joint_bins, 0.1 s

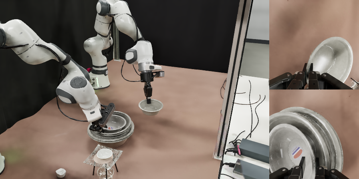R joints 37 9 5 -139 51 161 1, 403 -147 111, 5 42 -91, -11 -90 -42, 24. L joints -15 20 -21 -122 -13 164 -54, 549 129 161, 24 -38 -89, 47 -76 45, 7. Camera 984 -1109 860, -35 83 -43, 92 39 0

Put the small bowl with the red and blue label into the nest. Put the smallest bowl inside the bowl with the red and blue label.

128 127 128 127 127 127 129 68 128 128 128 128 128 128 128 0
